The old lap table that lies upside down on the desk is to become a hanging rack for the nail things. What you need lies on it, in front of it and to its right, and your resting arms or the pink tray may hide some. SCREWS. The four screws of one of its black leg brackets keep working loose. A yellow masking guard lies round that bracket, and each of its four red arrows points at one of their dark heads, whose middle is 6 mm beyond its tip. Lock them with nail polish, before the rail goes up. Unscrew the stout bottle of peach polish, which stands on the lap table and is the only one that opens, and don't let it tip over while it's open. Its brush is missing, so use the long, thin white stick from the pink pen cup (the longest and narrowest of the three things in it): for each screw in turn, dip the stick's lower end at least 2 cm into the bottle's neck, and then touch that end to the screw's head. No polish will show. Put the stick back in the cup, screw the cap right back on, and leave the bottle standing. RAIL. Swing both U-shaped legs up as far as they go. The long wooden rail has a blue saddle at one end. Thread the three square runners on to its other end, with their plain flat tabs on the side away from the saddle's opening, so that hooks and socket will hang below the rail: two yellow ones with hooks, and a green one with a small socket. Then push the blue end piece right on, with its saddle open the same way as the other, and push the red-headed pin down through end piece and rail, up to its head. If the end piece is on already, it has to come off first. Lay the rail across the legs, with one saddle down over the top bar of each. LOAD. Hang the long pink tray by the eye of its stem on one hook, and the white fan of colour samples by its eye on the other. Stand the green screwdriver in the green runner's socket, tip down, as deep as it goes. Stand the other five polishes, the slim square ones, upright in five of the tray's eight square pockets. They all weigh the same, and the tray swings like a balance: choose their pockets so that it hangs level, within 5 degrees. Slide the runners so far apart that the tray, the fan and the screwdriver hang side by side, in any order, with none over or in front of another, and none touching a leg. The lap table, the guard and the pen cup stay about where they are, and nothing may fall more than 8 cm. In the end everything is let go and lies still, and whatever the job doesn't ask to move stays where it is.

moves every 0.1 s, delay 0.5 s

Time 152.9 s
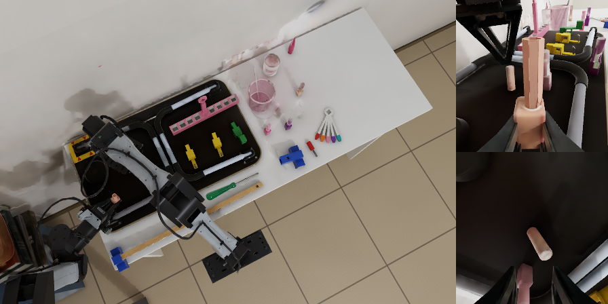C575 R422794318500600501547499588032 L413794290560518578578509438019

R505503506492500510500
R504503505492499509500
R505500510493500512500
R501498509494499513500
R501499507493499514500
R501497509493499514500
R501496509493499515500
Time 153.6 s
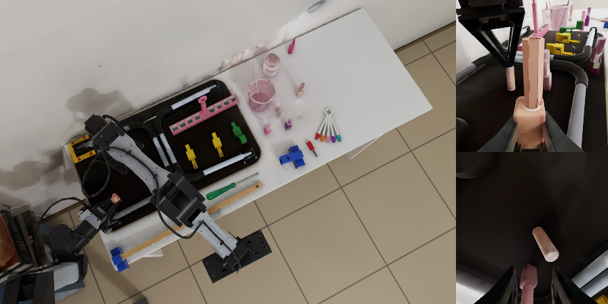C575 R424796318495600493547508588032 L413794290560518578578509438019

R501496509493499515500
R500498506495498512500
R499498504497498509500
R497498502499498506500
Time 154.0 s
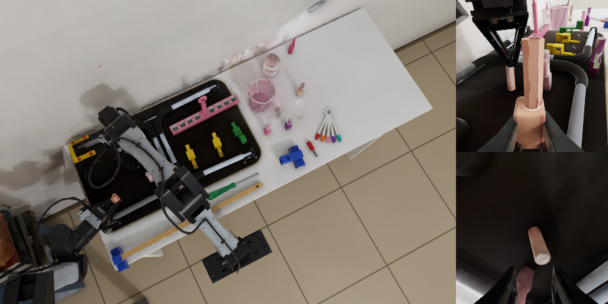C575 R425797320485598485546521586032 L413794290560518578578509438019

R497499501500499504500
R499499502500499503500
R500499503
R500499503
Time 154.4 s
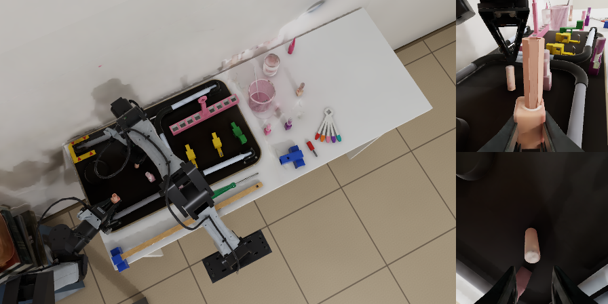C575 R426797321477595480544529585032 L413794290560518578578509438019

R501499503
R501499502
hold
hold
